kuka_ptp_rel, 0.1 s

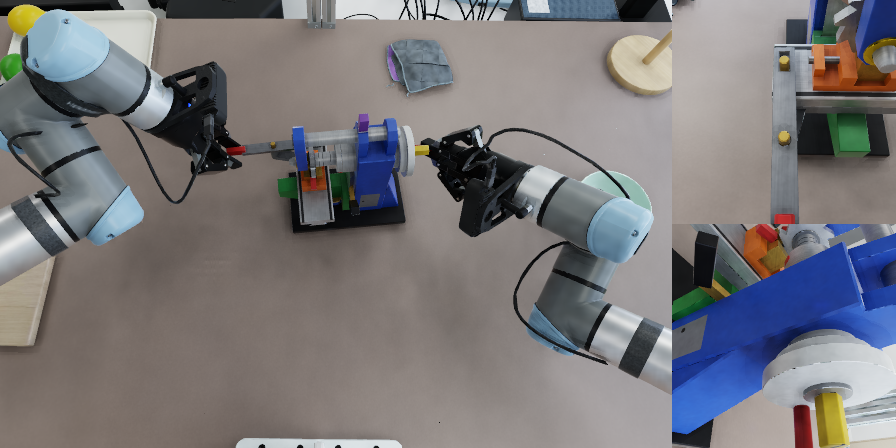R joints 35 -70 77 1 84 317, 576 -182 144, 65 64 -41, 50 5 87, 13. L joints -46 -127 -76 -133 -128 12, 574 149 120, 5 -43 -90, -99 -10 -1, 32. Camera 211 -16 774, 34 -2 -94, 0 -100 1

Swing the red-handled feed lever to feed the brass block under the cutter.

R: PTP_REL {A1 -0.15, A2 -0.15, A3 0.13, A4 0.02, A5 -0.16, A6 -0.02}
R: GRIP(0.1)
L: GRIP(31.8)
